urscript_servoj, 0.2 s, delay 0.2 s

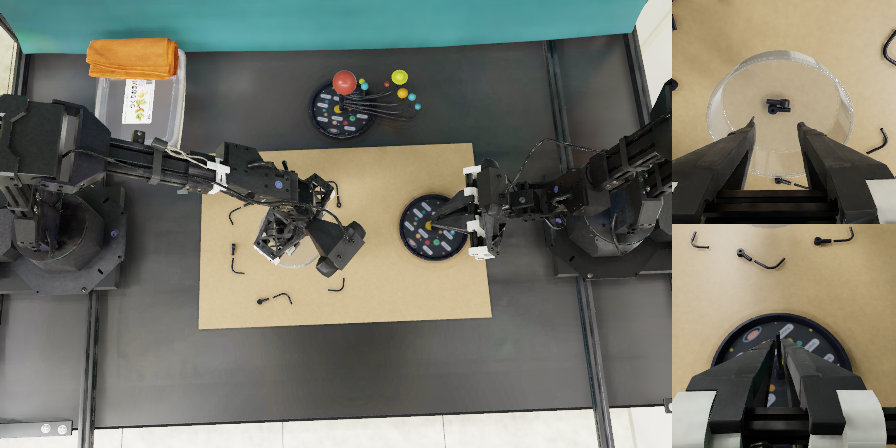R joints -2 0 79 -1 -49 1, 6 -178 53, 2 86 -51, 100 -3 -1, 1. L joints -2 17 14 0 57 39, -11 62 63, 0 -1 -100, -76 65 0, 29. Camera -303 -6 1066, 29 0 -96, -3 -100 -1
servoj([-0.0313, 0.0069, 1.3863, -0.0095, -0.8561, 0.0229]) # right
rq_move(252) # right
servoj([-0.0332, 0.3052, 0.2478, -0.0015, 1.0013, 0.6850]) # left
rq_move(137) # left

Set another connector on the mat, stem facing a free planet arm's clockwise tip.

rq_move(255) # right
servoj([-0.0288, 0.3699, 0.2726, -0.0018, 0.9209, 0.6989]) # left
rq_move(133) # left
